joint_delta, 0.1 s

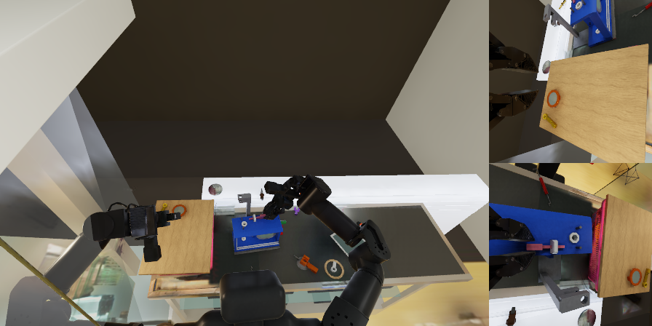R joints -79 -45 67 -95 -19 38 81, 503 -114 195, -6 49 -87, 99 13 1, 18. L joints -115 84 -88 -120 -17 -46 -67, 435 279 314, 57 -16 -81, -1 98 -20, 31. Camera -85 24 1179, 68 -4 -73, -3 -100 2

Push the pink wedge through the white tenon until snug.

R501490499504500489504499 L500500500500500500500501
